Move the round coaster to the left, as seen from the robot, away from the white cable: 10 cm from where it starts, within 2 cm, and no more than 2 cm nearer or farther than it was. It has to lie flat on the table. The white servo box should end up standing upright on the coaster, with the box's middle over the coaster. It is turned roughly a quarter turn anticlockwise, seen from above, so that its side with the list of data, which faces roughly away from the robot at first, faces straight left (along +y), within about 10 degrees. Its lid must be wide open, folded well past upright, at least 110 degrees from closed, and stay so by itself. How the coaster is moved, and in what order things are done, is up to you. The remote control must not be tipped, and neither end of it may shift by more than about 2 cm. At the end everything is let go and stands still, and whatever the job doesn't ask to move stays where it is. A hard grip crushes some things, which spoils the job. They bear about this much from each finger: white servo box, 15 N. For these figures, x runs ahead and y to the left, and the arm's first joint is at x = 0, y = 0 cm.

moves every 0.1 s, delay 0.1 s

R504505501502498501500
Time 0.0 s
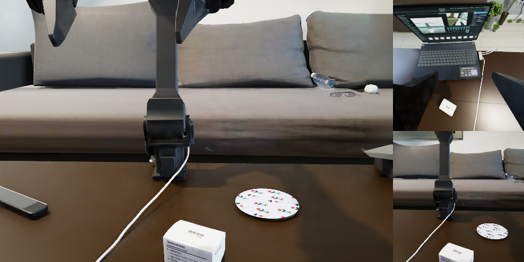C515 R484504314500567426400500500086

R515518503507494502500
R529535508513488504500
R541552516519482507500
R549562527524477511500
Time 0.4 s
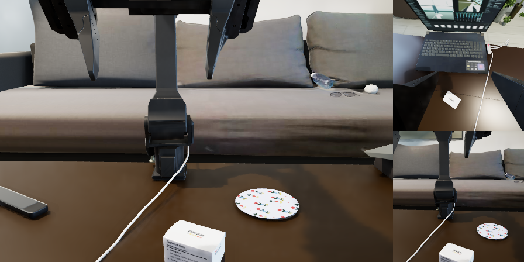C515 R495516317507579439401496484086

R552568539527472514500
R548569552529469517500
R540566563529467519500
R528558570528466521500
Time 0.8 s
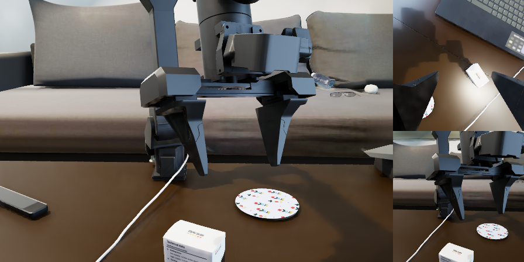C515 R514543337505597477419490441086

R515549570526466522500
R504539566523467522500
R496528558520470520500
R491519548516475518500
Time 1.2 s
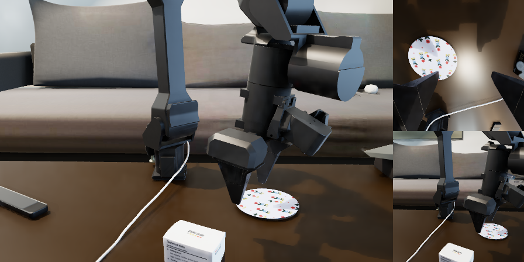C515 R517557361483598504452495412086

R489512534511481514500
R493506519506489508500
R497502507503496503500
hold
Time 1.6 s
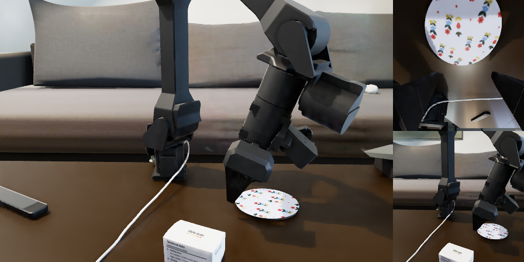C515 R513561373465593512474502403086

hold
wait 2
R500501500500500500477
R499503500499500499477
R497504502500500500489
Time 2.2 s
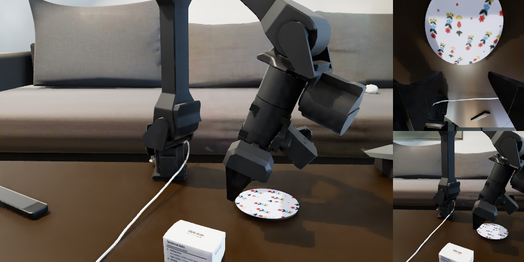C515 R513562373465593512474502404054

R497504502500500500509
R498503501
R498503501
R498502501500500500478
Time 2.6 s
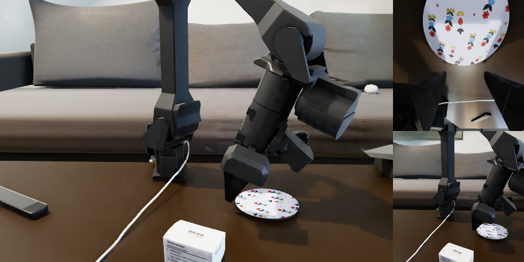C515 R512563373465593512474502404062

R497503501500500500478
R497504501500500500490
R498504501500500500510
R498504502
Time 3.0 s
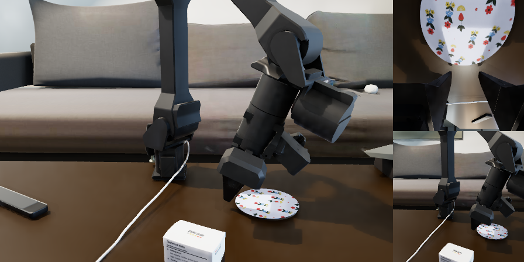C515 R511564374465593512474503404040

R498502501
R498503500
R500504500
R500505500
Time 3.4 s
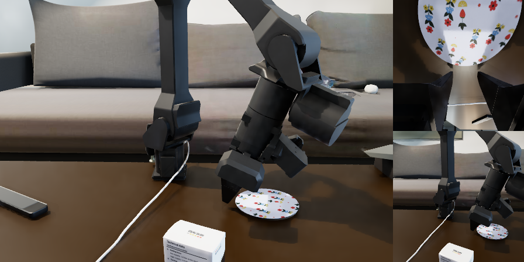C515 R511566374465593512474503403040

R499503500
R500503500
R500503500
R500503500
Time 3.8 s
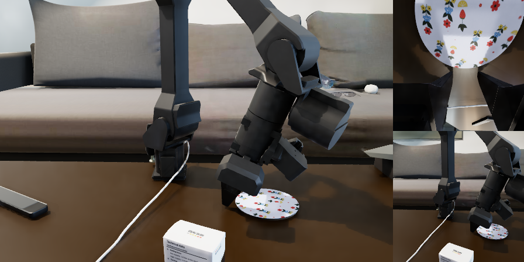C515 R511567374465593512474503403040

R500502500
R500500500
R500500500
R500500500
R500499500
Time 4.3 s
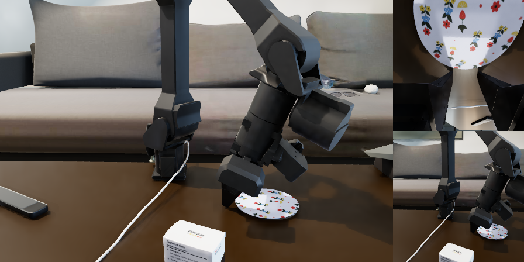C515 R511567374465593512474502403040

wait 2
R506499498
R511499497499500499500
R514499497499498499500
R514500498500497500500
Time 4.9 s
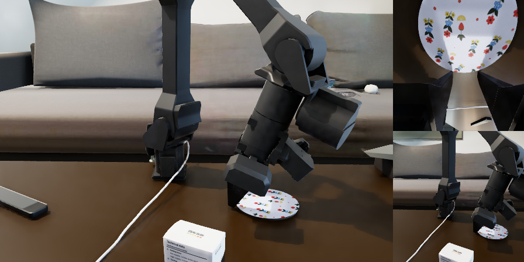C515 R514566373465593511476502403040

R515500497500496500500
R515500498500496500500
R509499499
R509499498500497500500
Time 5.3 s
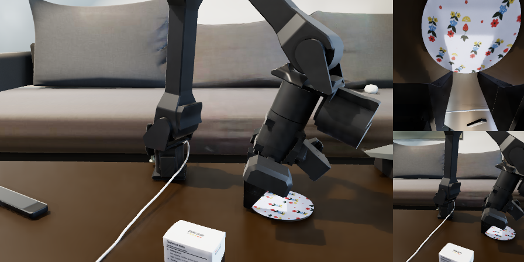C515 R520567372465593509481502402040

R512500498500496500500
R515500498500495500500
R515500498500495500500
R509499498
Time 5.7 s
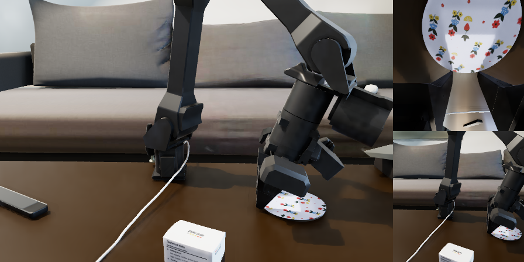C515 R525567371465593507486502401040

R509500498500497500500
R512500498500497500500
R515499498500496500500
R515499498500495500500
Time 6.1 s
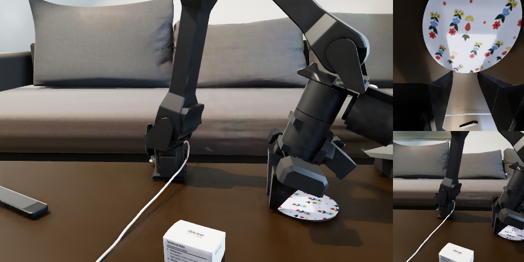C515 R529567370464593505490502400040

R509500498500497500500
R509500498500497500500
R512500498500496501500
R515499498500495500500
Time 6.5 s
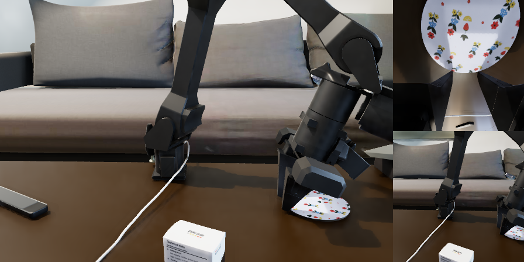C515 R534567370464593504495502400040

R514499498500495500500
R510500498
R502497499
R496494500
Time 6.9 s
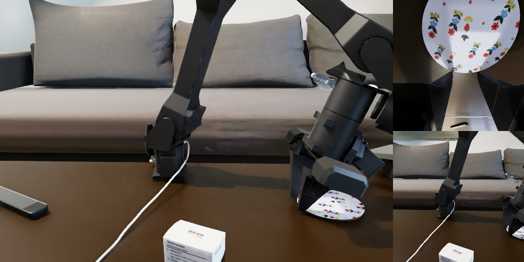C515 R538566369464593502500502400040

R492478499500500492523
R491463498499500484523
R488458493499500481534
R486460489500500481520
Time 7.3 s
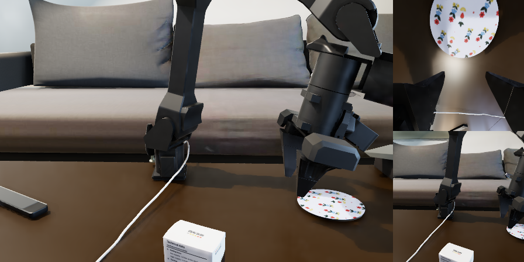C515 R535554368481598501500501400074

R490476491500500488511
R497492497500500496500
hold
hold
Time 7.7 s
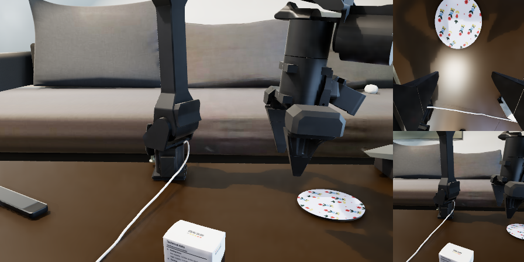C515 R532548366491600502501502400086

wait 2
R499500497500501500500
R495500487500504500500
R490499473500508499500
R483499460500512498500
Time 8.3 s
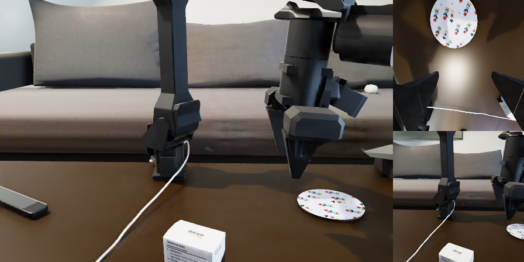C515 R531548362491600503496502400086

R475499453500514498500
R466500449500515498500
R459499449500516498500
R453500452500516497500
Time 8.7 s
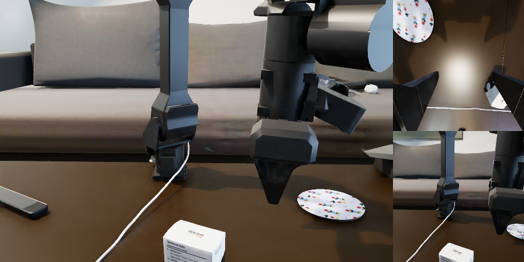C515 R518548341495600504473503404086

R451501459500515498500
R454501468499513499500
R463501477499510499500
R476501487500506499500
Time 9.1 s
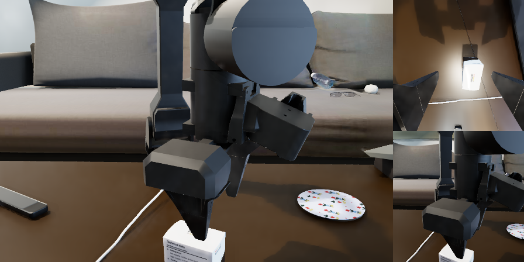C515 R502548328498600504457503410086

R491500494
hold
hold
hold
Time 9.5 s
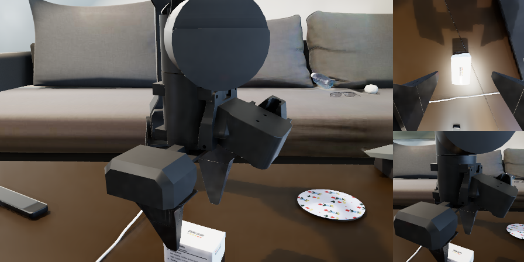C515 R498549326499600504454503411086

hold
R500502501
R500503501
R500505502
R500504502
R500505502
R500504502
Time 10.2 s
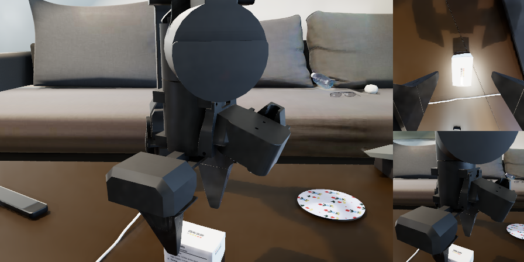C515 R498551326499600504454503411086

R500504502
R501504501
R500504501500500500483
R500504501500500500483
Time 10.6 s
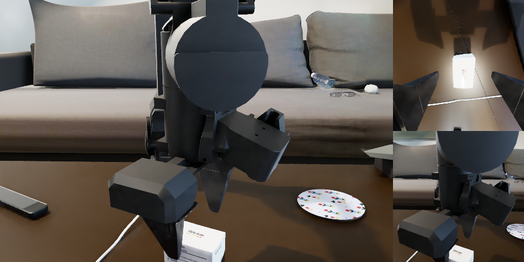C515 R498552327499600504455503411073

R500504500500500500495
R500505501500500500506
R500505500
R500505501
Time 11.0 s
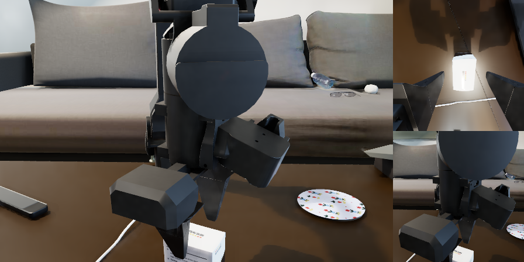C515 R498554327499600504455503411068

R500504500
R499504500500500500487
R500505501500500500487
R500505501500500500495
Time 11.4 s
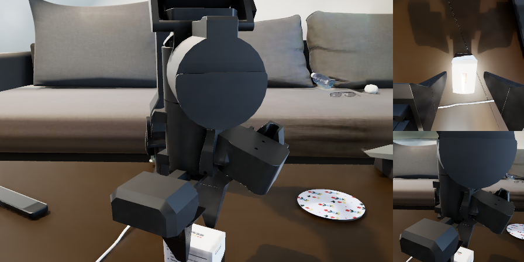C515 R498555327499600504455503411048

R500504500500500500506
R500504500
R500504501501500500495
R499505501501500500495
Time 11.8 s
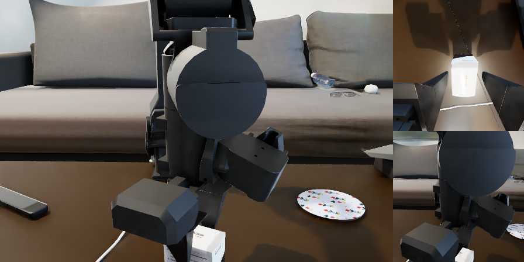C515 R498557327500600504455503411052

R500504500
hold
hold
hold
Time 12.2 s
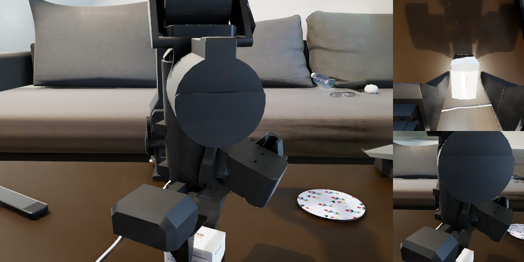C515 R498558327500600504454503411050

hold
R500500501500500501495
R500500501500500500495
R499500500500500500495
R500499499499501500495
R500499500499500500495
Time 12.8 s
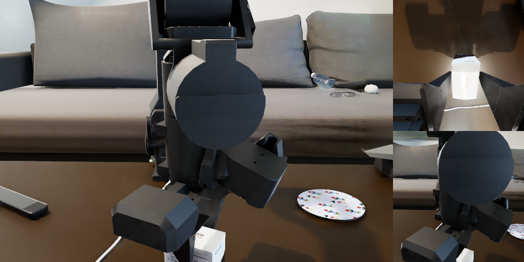C515 R498558327500600504454503411036

R500500501500500500495
R499500500500500500495
R500500500500500500495
R500500500500500500495
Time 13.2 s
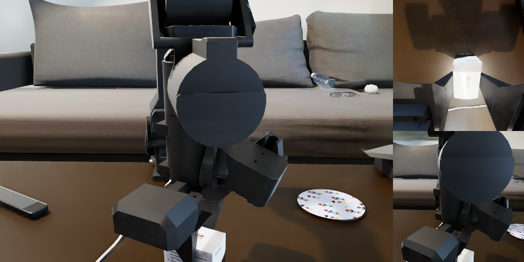C515 R498558327500600504454503411035

R500500499500500500495
R501499499500500500508
R500497500
R500492500
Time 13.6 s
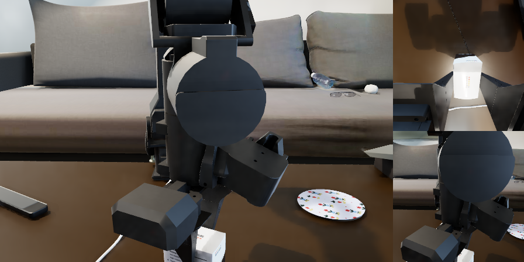C515 R498557327500600504454503411035

R505482505
R511474509
R509482506
R503494502
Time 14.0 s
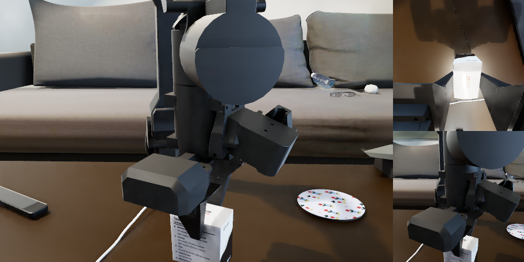C515 R501550329499600504454504411035

hold
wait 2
R502500500500498500500
R509501502500492500500
R518502504500484500500
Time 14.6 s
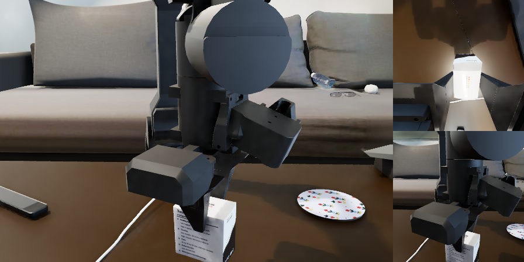C515 R502550329499600504457503410035

R527502509500475500500
R534503512500468500500
R539503516500462500500
R543502520500458500500
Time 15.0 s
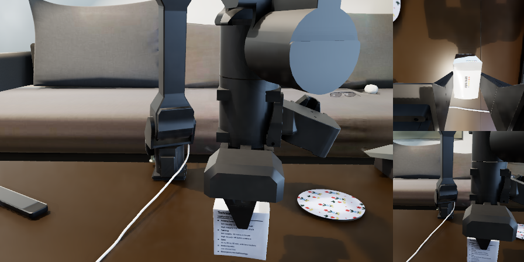C515 R515551333499600503498503400035

R545503525500455500500
R546503528500453500500
R544504532500452500500
R541504536500452500500
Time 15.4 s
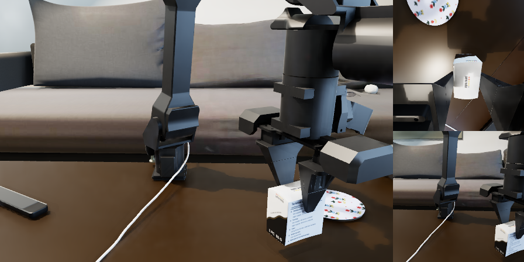C515 R533552344498600503559503419035

R537504538500454500500
R533503537500456500500
R528503535500460500500
R523502532500465500500
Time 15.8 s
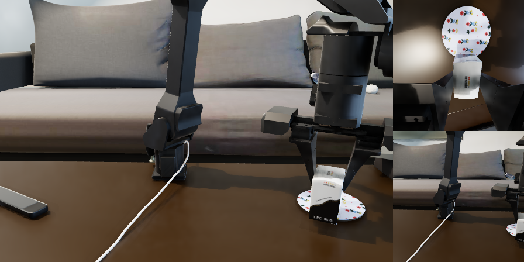C515 R547553358498600502595503469035

R517503528500471500500
R512502521500479500500
R507501513500488500500
R502500505500495500500
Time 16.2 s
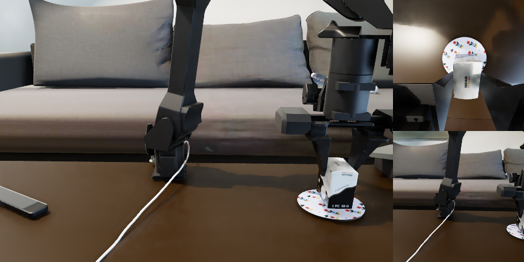C515 R552554367498600502600502500035

hold
hold
hold
hold
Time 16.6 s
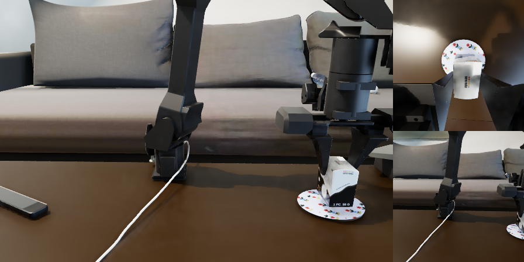C515 R552554367498600502600502501035

R500502501
R500503502
R501504503
R501503503
R501503502
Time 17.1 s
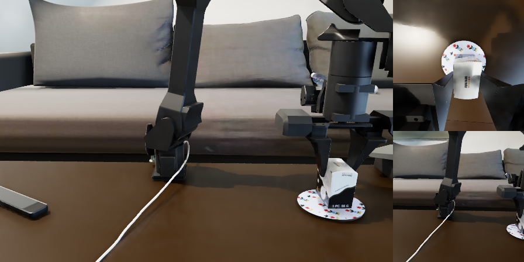C515 R552555368498600502600502501035

R500503501
R500503500
R500504500
R500504500
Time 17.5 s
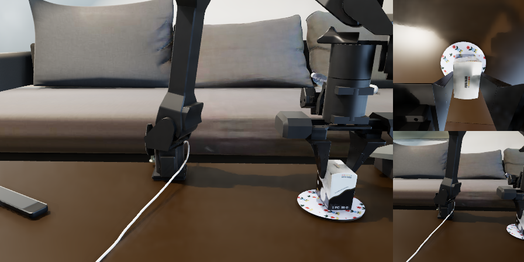C515 R552556368498600501600502501035

R501504500
R500504500
R500500500
R500500500
hold
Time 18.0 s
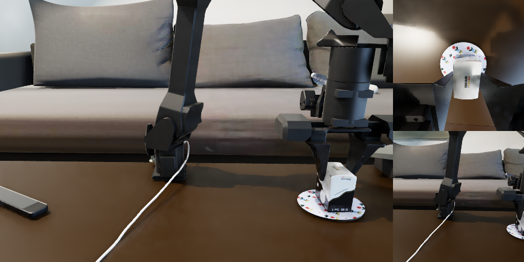C515 R552557369498600502600502501035

hold
hold
R500500500500500499529
R500500500500500499529
